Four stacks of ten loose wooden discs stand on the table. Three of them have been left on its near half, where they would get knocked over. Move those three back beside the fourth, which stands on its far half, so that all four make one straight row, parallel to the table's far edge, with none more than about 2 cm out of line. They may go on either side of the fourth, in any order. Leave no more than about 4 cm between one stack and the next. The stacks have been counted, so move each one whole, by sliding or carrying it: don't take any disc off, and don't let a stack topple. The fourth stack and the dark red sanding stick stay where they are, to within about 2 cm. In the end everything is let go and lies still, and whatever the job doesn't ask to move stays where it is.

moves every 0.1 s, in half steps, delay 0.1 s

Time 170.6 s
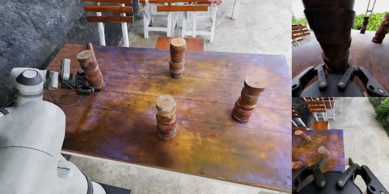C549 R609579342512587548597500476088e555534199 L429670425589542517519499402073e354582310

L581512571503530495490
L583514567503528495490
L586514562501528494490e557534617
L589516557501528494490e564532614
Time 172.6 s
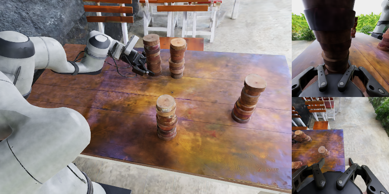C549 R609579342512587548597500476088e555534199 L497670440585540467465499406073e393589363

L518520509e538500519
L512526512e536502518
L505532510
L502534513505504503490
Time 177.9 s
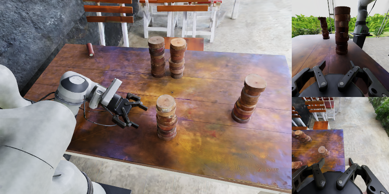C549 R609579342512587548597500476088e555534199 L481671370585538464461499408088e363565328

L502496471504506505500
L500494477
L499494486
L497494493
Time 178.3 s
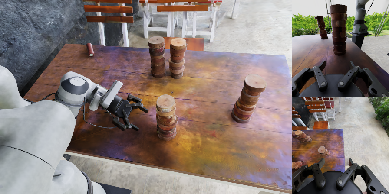C549 R609579342512587548597500476088e555534199 L481671367584540463459501409088e363565327

L497494501
L499498502
L501500503
hold
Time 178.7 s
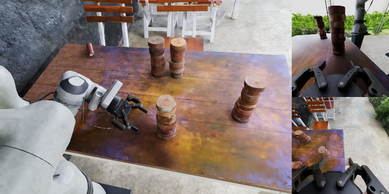C549 R609579342512587548597500476088e555534199 L481670366583541462459501409088e363563326

L503502502
L503502502
L503502502
L503502502
L503502502
L503502502
L503502502
L503502502
L503502502
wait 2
L501502503
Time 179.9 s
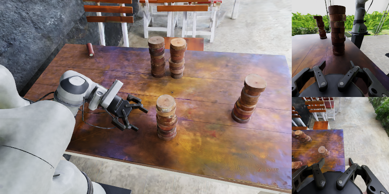C549 R609579342512587548597500476088e555534199 L481670366583541462458500409088e363563327

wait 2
L501502503
L503500502
L514502497
L526502492
L545504481
L561504469
L576506460
L583506453
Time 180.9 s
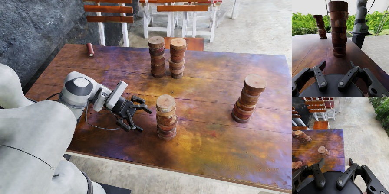C549 R609579342512587548597500476088e555534199 L487671365583541463459500409088e364565330

L581506451
L574504456
L553502464e506526520
L541502471e505524515
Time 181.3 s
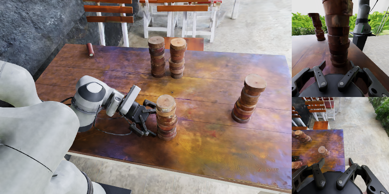C549 R609579342512587548597500476088e555534199 L499673359583541462458500409088e367569336

L534502476
L527502479
L525504478
L520506479
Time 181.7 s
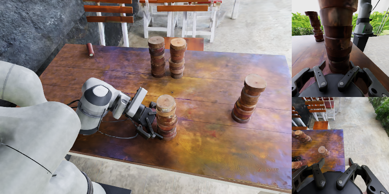C549 R609579342512587548597500476088e555534199 L504674357583541462459500409088e368572339

L513504482
L508502486
L503500488
L502500489500500500460
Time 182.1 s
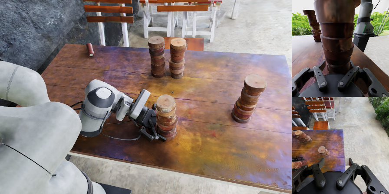C549 R609579342512587548597500476088e555534199 L507675356583540462459500409088e369574341

L499498490500500500460
L499498490500500500460
L500498493500500500460
L500498493500500500460
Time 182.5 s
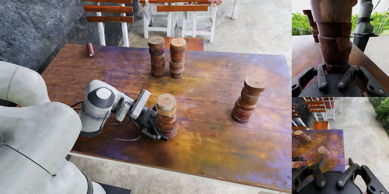C549 R609579342512587548597500476088e555534199 L507675355583540462459500409074e369574341

L500498493500500500460
L500498493
L500498493
L500498493
L500498493
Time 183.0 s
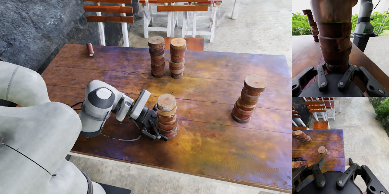C549 R609579342512587548597500476088e555534199 L507675355583540462459500409074e369574341

L499492494
L498484496
L497480498
L497476501
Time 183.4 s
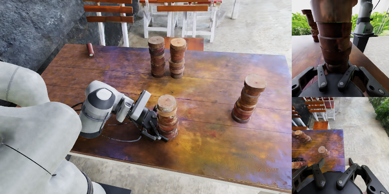C549 R609579342512587548597500476088e555534199 L507675354583540462458500409074e369574341

L496478502
L496478507
L496480507
L496480507
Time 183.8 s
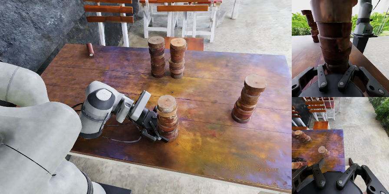C549 R609579342512587548597500476088e555534199 L507674353583540462459499409074e369574340

L496480507
L496480507
L496482507
L495486504
L494494499
L495498497
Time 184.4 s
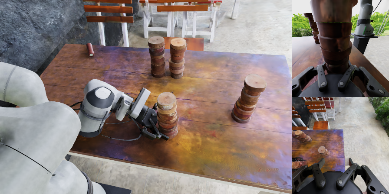C549 R609579342512587548597500476088e555534199 L507672355584540463460500409074e368573339

L496502495
hold
hold
hold
